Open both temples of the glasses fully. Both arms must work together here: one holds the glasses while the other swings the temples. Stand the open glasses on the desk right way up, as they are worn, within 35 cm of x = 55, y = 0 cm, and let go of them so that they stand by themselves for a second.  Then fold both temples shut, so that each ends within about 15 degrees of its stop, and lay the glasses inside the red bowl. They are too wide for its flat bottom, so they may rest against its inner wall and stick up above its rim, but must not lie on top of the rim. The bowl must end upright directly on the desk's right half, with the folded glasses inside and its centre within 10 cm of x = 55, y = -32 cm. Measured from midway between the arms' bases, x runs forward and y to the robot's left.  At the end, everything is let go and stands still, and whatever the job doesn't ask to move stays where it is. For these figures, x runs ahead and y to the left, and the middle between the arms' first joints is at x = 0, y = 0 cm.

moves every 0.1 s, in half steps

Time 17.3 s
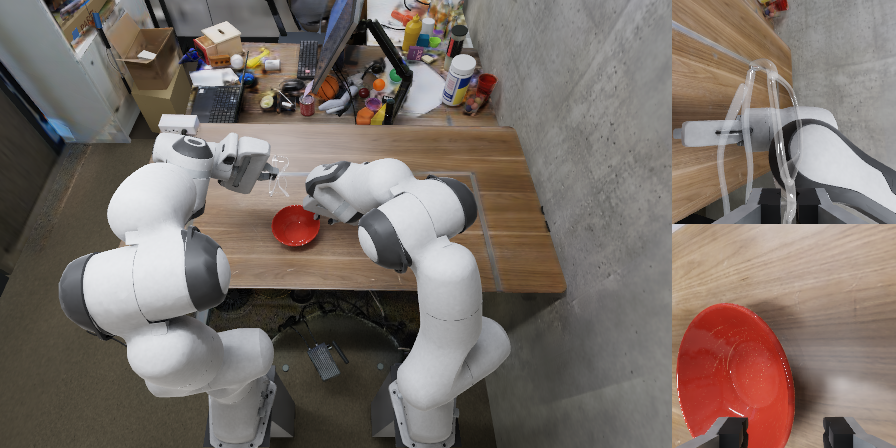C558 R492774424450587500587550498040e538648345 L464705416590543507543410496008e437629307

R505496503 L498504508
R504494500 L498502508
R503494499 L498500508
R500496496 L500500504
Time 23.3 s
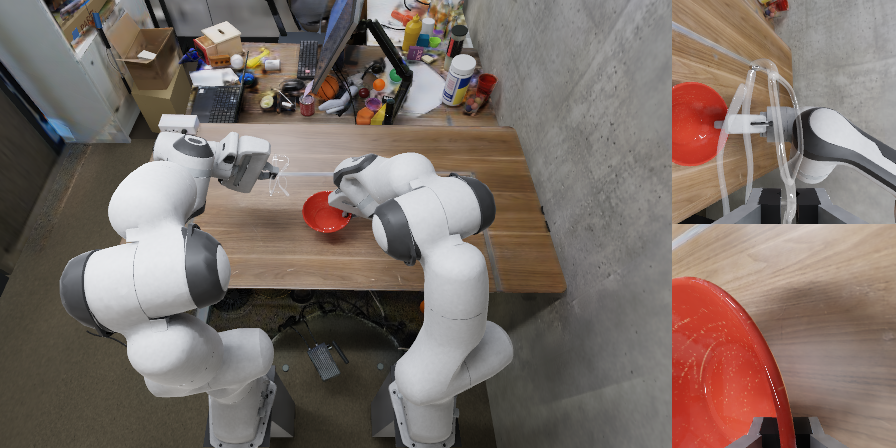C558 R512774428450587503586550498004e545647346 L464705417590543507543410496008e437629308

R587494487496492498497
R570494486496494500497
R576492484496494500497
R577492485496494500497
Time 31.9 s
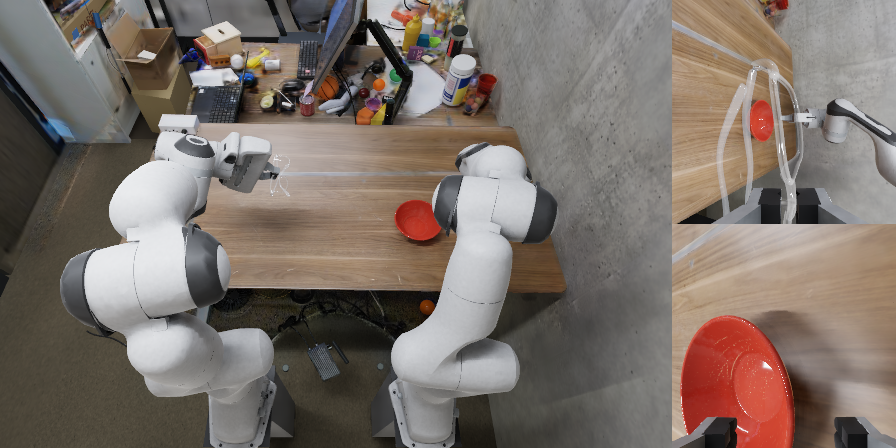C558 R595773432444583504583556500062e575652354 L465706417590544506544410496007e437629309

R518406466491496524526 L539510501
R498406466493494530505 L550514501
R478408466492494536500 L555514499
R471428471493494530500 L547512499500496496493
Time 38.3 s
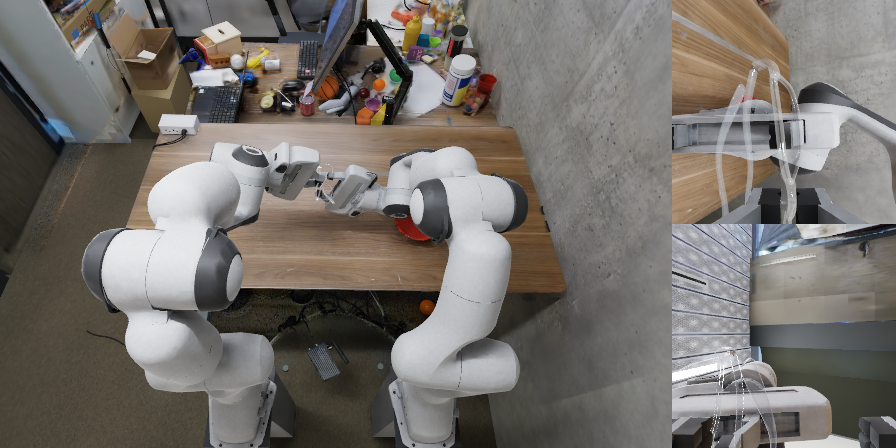C558 R491727426408462500462592500077e564653357 L494714418590543507543410496007e441630312

R479496502
R469498501
R460498501
R464500501
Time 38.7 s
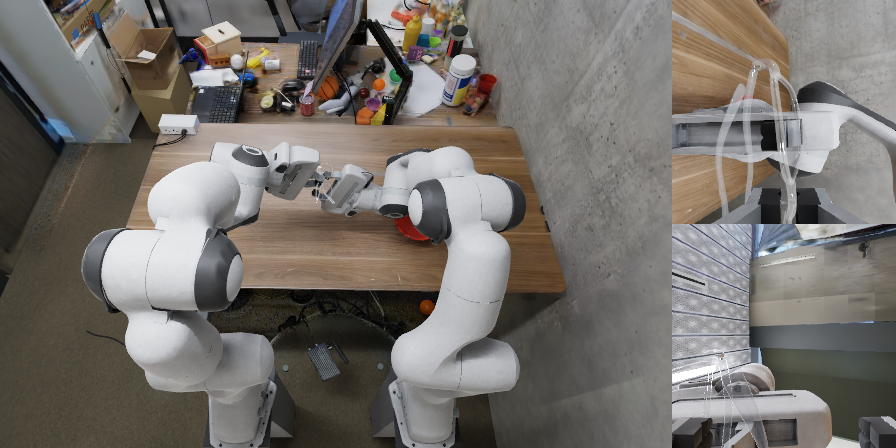C558 R488727426408462500462592500077e563653357 L494714418590543507543410496007e441629312

R473502501
R487508500500502491500
R496512500500502487500
R503528495500502471500
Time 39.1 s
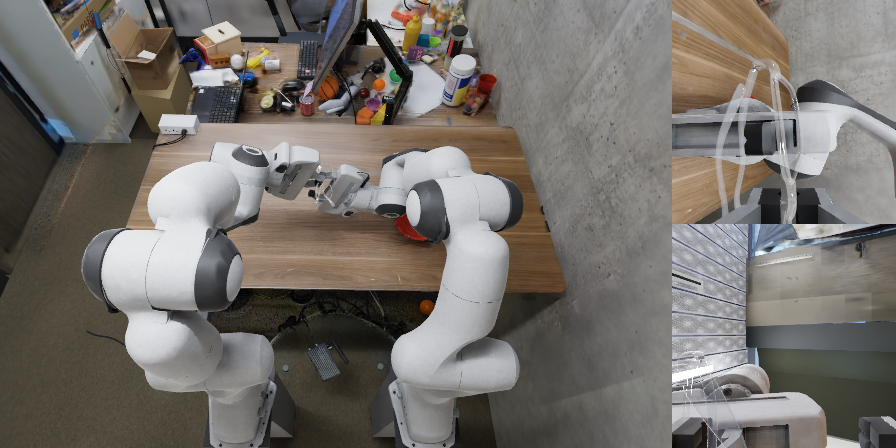C558 R486728426407464501464593500077e562653356 L494714418590543507543410496007e441629312

R509542486500502458500
R514554478501500445500
R522562466502496439500
R528566462503494442500
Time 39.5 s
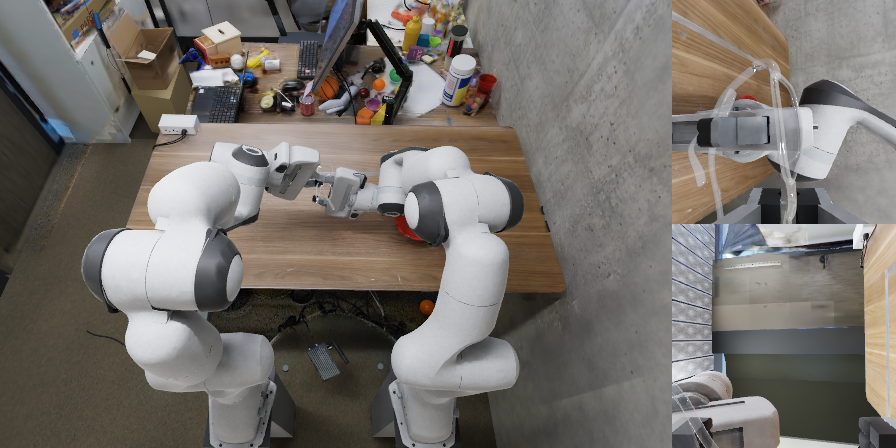C558 R487737427401485503484599499077e561651354 L494714418590543507543410496007e441629312

R532570464503494446500
R532574477501496459500
R533578491502496468500
R533572515503494479500
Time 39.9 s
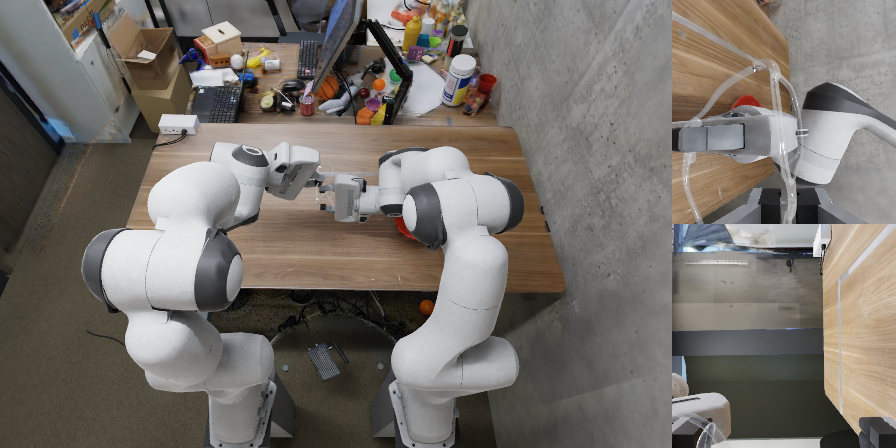C558 R490746426400502504502600498077e560650353 L494714418590543507543410496007e441629312

R529570538502494486500
R521556554505492489500
R515546564504492491500
R507532552503492493500
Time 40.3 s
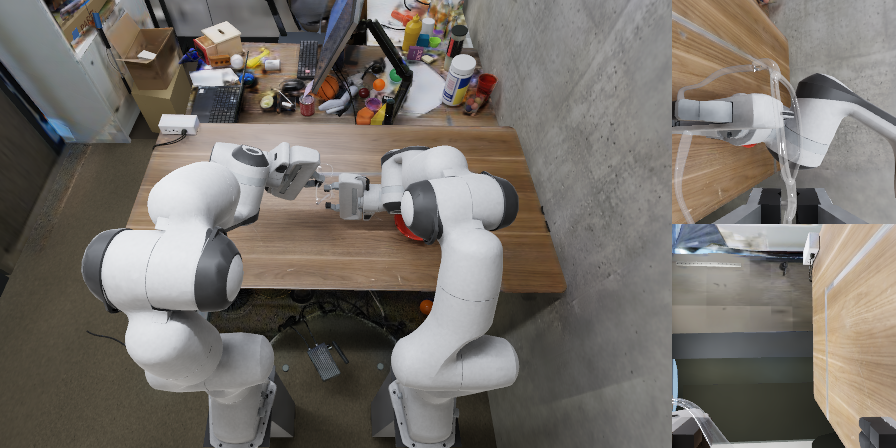C558 R493752433400504504504600499077e560654358 L494714418590543507543410496007e441629312

R504522539502492492500
R504516520502492492500
R505514509502492492500
R507504494502494492500
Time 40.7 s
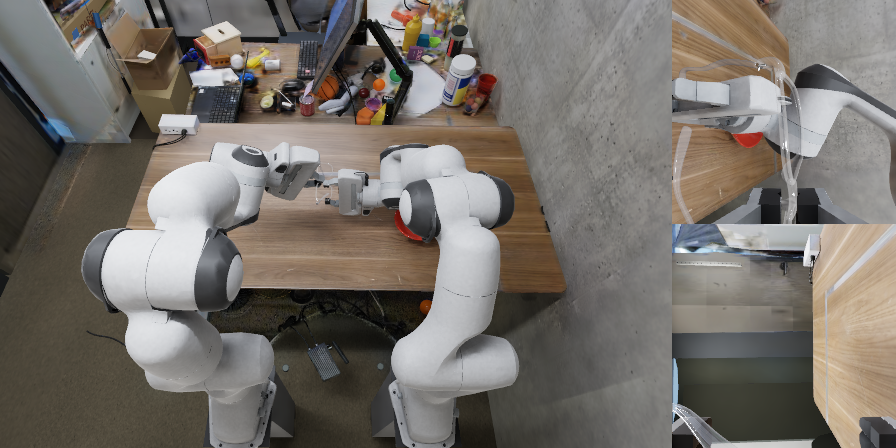C558 R493752436400504503504600499078e560657360 L494714418590543507543410496007e441629312

R508496482502494492500
R505482456502494492500
R501466430502494492500
R500464428502494492500
R495478410503496493500
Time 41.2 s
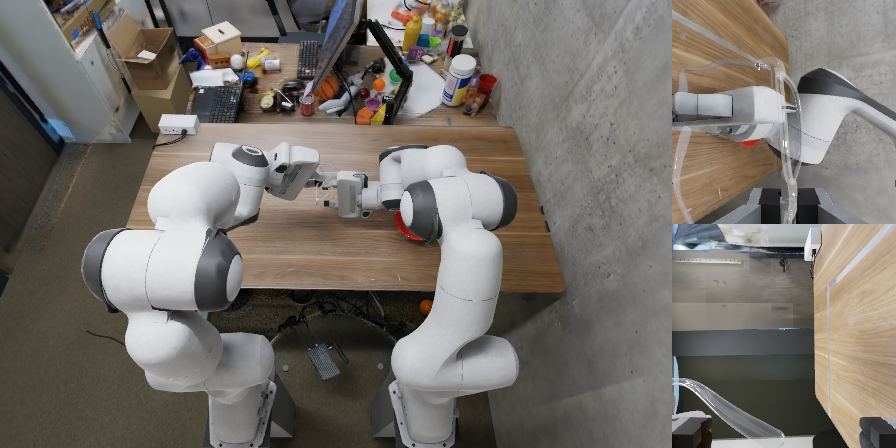C558 R492749431400504502504600498078e560654357 L494714417590542506543410496007e441629312

R494496398503496493500
R496510403503498493500
R496522399505500494500
R498528400508502493500
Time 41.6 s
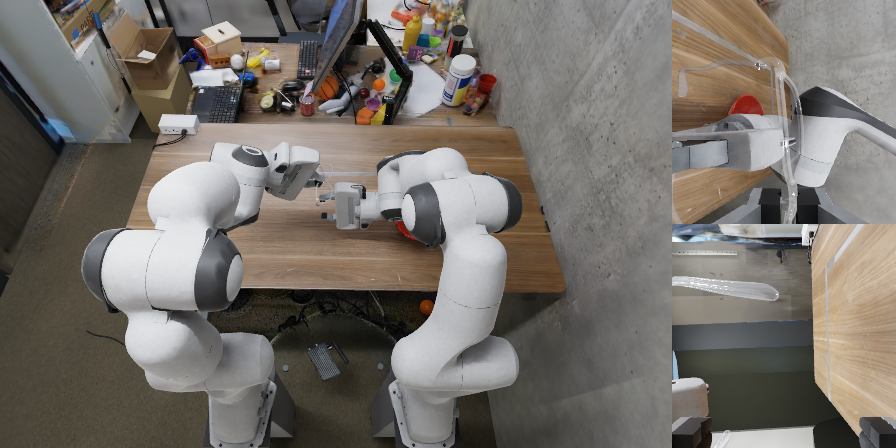C558 R490751419400505500505600496078e559650353 L494714417590542506543410496007e441629312

R499524411510502493500
R500522414510502493500
R500518419508502493500
R502510433508502493500
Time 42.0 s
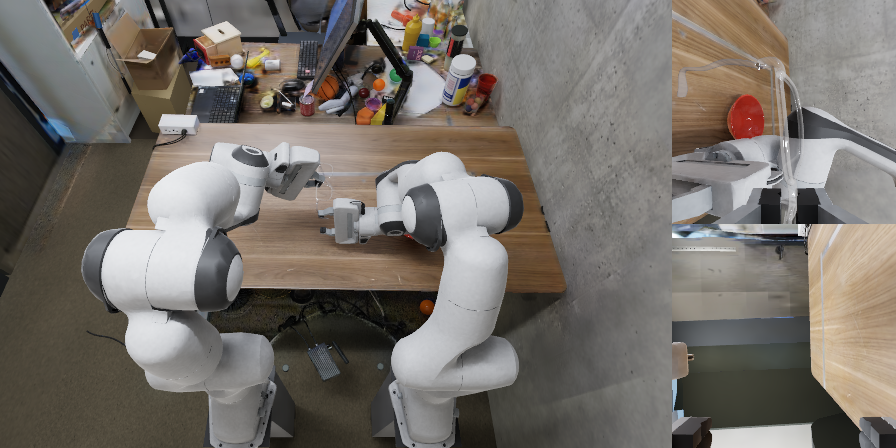C558 R489755409400505500505600496078e559649352 L494714417590542506543410496007e441629312

R504504444508502493500
R504498462510502493500
R504496473510502493500
R516492485510502493500
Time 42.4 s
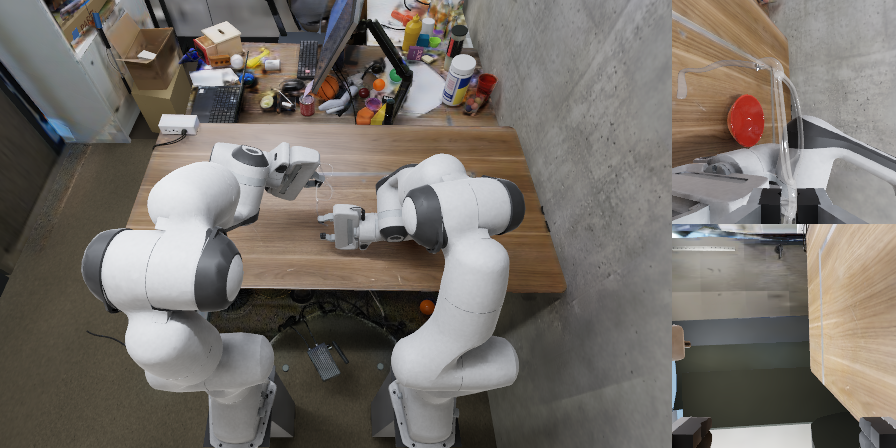C558 R489755405400505500505600496078e559647350 L494714417590542506543410496007e441629312

R528488493509502495500
R555478501508502497500
R577468509509500500500
R581466506508498502500
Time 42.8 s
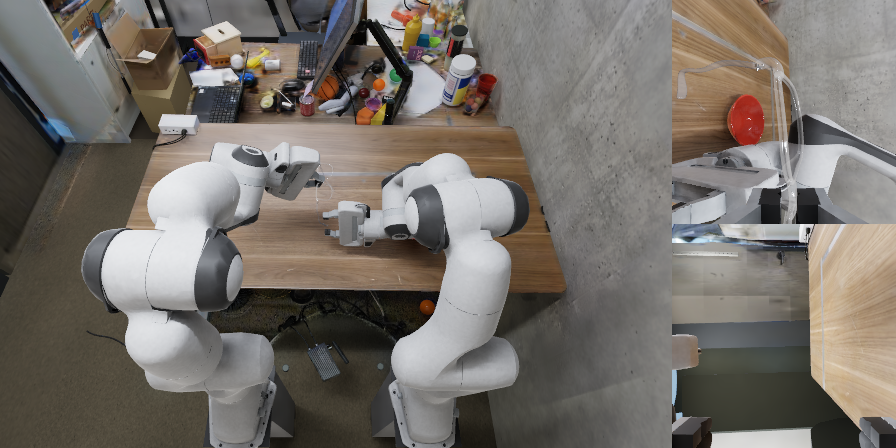C558 R495753408400504503504600498078e561646349 L494714417590542506543410496007e441629312

R601450500506496507500
R612436496503494512500
R626424494503494517500
R635416494502494519500
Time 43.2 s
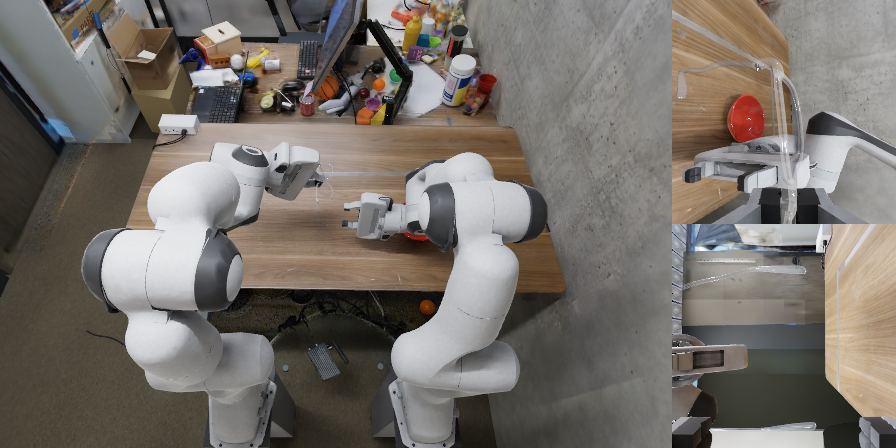C558 R510745411400495504495600500078e566645347 L494714417590543506543410496007e441629312

R600438489501494512500
R558464485500494504500
R520486481501492498500
R499496478502490496500
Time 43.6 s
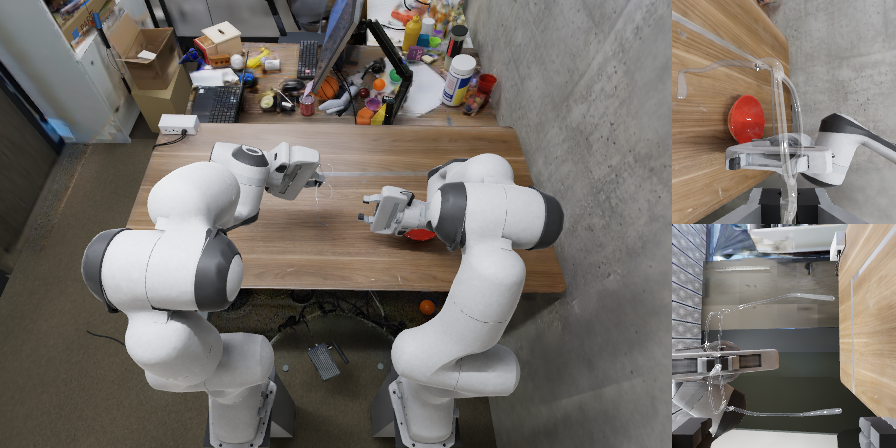C558 R520739413401490505490599500078e571644345 L494714418590543507543410496007e441629312

R497498477502490496500
R499498478503490495500
R501496483502492496500
R503496488
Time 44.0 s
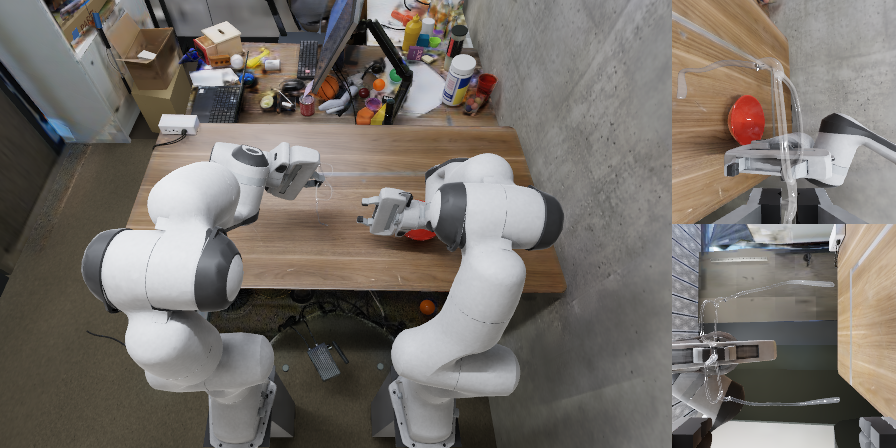C558 R519739410400491501491600500078e571643345 L494714418590543507543410496007e441629312

R505496494
R506498496
R505500498
hold
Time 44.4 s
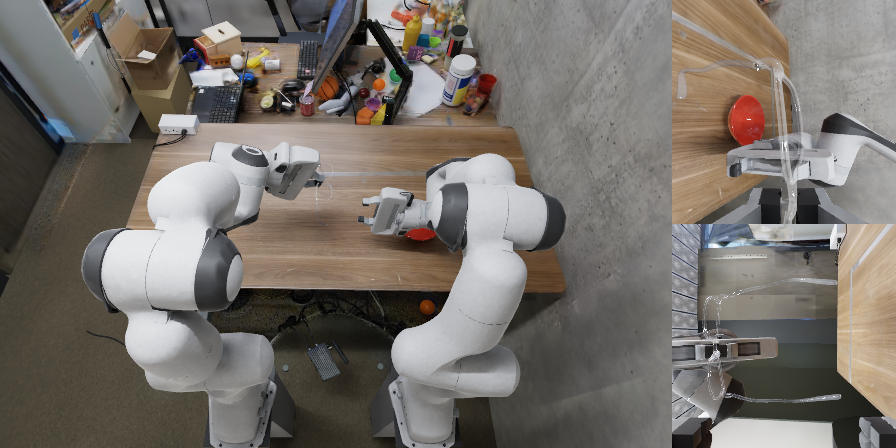C558 R520738410400492500492600500078e571643344 L494714418590543507543410496007e441629312

hold
hold
hold
hold
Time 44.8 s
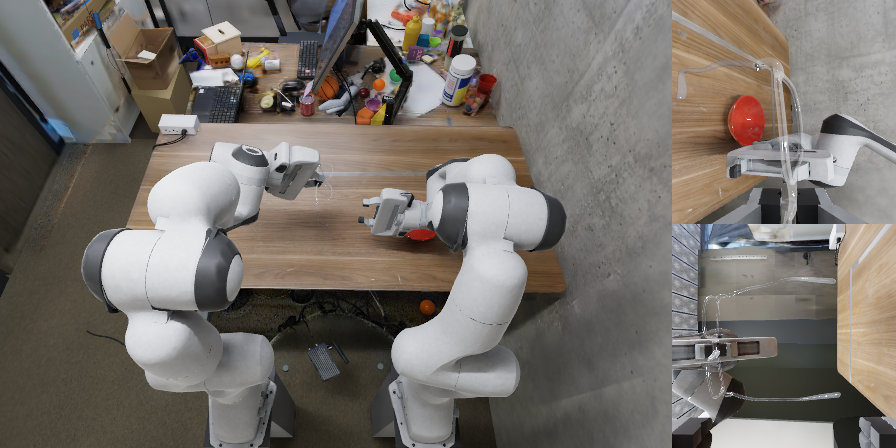C558 R520739409400491500491600500078e571643344 L494714418590543507543410496007e441629312

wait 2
L471506500501498518493
L445512501500498533493
L429520501500496544493
L426520499500496548493
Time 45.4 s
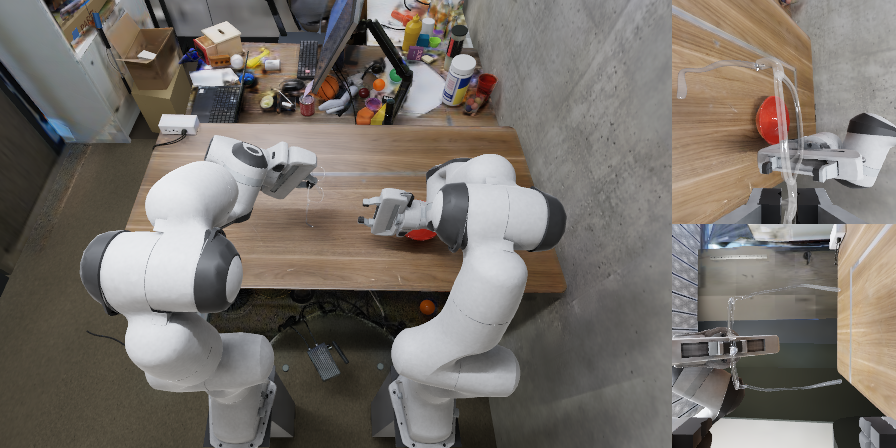C558 R520738409400491500491600500078e571643344 L487718418581558506558419496007e441629311

L441536495502496549493
L457552493501496551493
L474572490499496550493
L484586486499496550493
